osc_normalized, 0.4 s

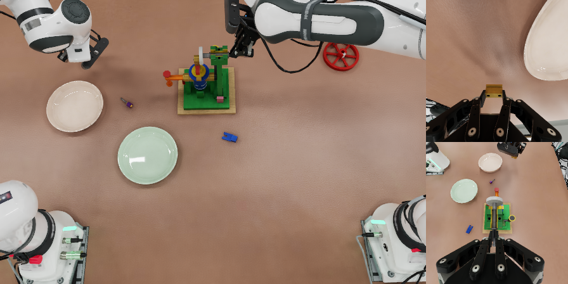R 487 -48 239, -3 38 -92, 100 1 -3, 12. L 623 520 71, 25 43 -87, -86 50 0, 44. Camera -66 13 1039, 33 1 -94, -2 -100 -2

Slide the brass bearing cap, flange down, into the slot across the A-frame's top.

[0.000, 0.000, 0.000, 0.000, 0.000, 0.000, 1.00, 0.005, 0.001, 0.007, 0.000, 0.000, 0.000, 0.90]
